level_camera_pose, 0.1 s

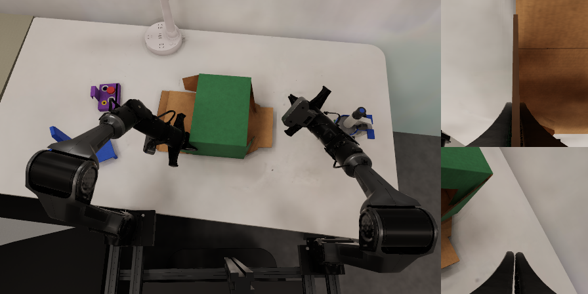R 217 710 411, -35 40 85, 55 -64 53, 0. L -86 805 292, 57 82 -6, 10 1 100, 3. Camera 878, 0 94 34, 100 0 0
R554678353465540585555436553000 L478701323557582494510501600003

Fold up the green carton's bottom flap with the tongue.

R553686350454544577557449564000 L478701323557582494510501600000
